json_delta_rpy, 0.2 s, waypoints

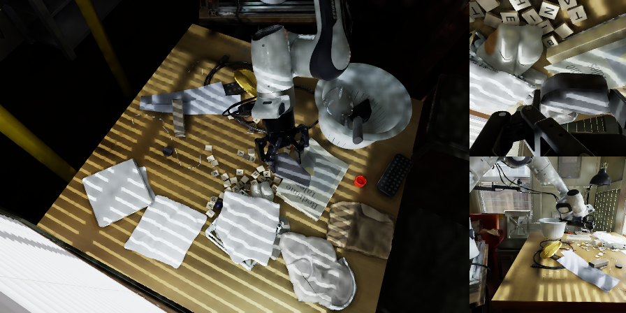R 802 -25 100, 59 18 -79, -35 94 -4, 73. Camera 1143 -170 834, -45 1 -89, 1 100 0

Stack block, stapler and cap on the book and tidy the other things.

{"arm": {"position": {"x": 13.2, "y": 31.6, "z": -2.3}, "rotation": {"roll": -0.8, "pitch": -0.8, "yaw": -1.0}, "grip": 0.38}}
